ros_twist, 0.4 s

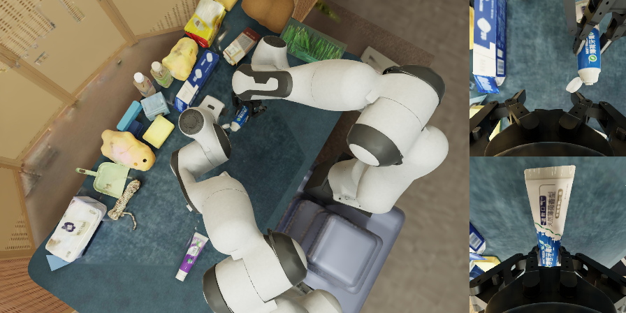R 455 -243 92, 1 49 -87, -100 2 0, 30. L 529 -151 95, 1 -23 -97, -100 -2 -1, 85. Camera 315 61 1283, 7 -13 -99, -86 -51 0

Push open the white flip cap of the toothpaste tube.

right_twist: {linear: {x: 0.003, y: -0.001, z: 0.002}, angular: {x: 0.00, y: -0.01, z: 0.00}}
right_gripper: {position: 0.000}
left_twist: {linear: {x: -0.047, y: 0.105, z: 0.110}, angular: {x: 0.01, y: 0.00, z: 0.00}}
left_gripper: {position: 0.085}
